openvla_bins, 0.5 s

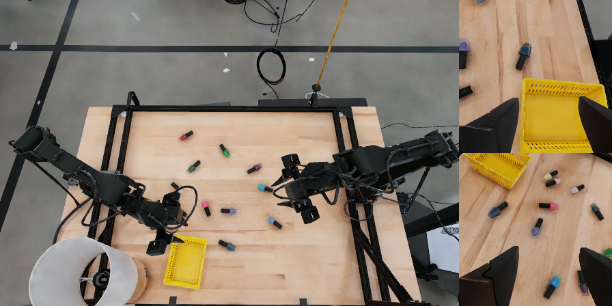R 135 113 797, -68 33 66, -30 -94 17, 46. L -137 232 842, 61 55 57, -14 78 -61, 45. Camera 1035, 0 -41 -91

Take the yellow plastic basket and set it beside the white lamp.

done
